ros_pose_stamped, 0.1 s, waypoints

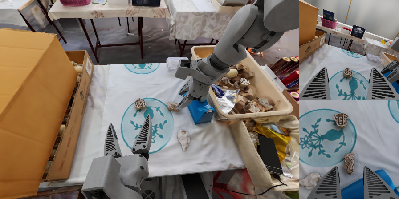R 499 52 86, 7 17 -98, 96 -28 1, 69. L 360 264 182, 94 0 -35, 12 -95 30, 119. Camera 232 218 542, 51 -5 -86, -3 -100 4
right_pose: {position: {x: 0.4992, y: 0.0515, z: 0.0858}, orientation: {x: -0.795, y: -0.600, z: -0.079, w: 0.050}}
right_gripper: {position: 0.0689}
left_pose: {position: {x: 0.3601, y: 0.2642, z: 0.1819}, orientation: {x: 0.811, y: 0.135, z: 0.562, w: 0.091}}
left_gripper: {position: 0.1187}

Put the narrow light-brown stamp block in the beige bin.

right_pose: {position: {x: 0.4973, y: 0.0536, z: 0.0798}, orientation: {x: -0.796, y: -0.599, z: -0.072, w: 0.051}}
right_gripper: {position: 0.0698}
